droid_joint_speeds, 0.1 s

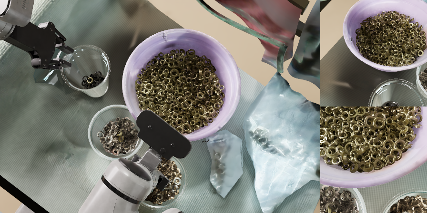R joints 48 99 -156 -99 -141 -75 272, 254 -122 76, 18 -1 -98, -5 -100 0, 6. L joints -29 -75 123 106 111 60 -169, 331 141 195, 24 -40 -88, -87 -50 0, 25. Camera 227 -156 800, 20 14 -97, 57 -82 1

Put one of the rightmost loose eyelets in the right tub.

[-0.03, -0.05, 0.24, -0.26, 0.00, -0.29, -0.15, 0.71, 0.00, 0.00, 0.00, 0.00, 0.00, 0.00, 0.00, 0.60]
